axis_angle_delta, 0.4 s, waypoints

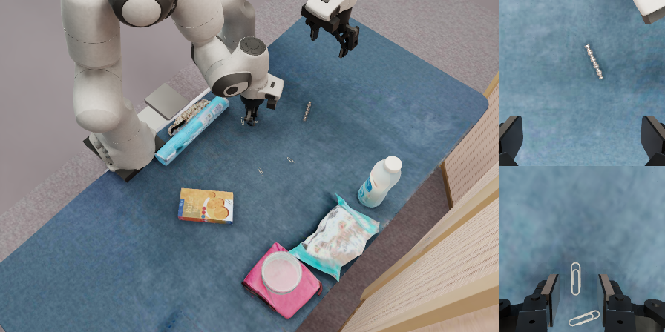R 203 90 27, 1 0 -100, 47 -88 0, 29. L 335 242 327, 2 0 -100, -100 2 -2, 85. Camera 699 -484 1163, -30 34 -89, 75 66 0

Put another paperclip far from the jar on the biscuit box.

right position: 0.1 0.3 -0.9; rotation: -0.08 0.59 0.80 0.6; gripper: 2.9
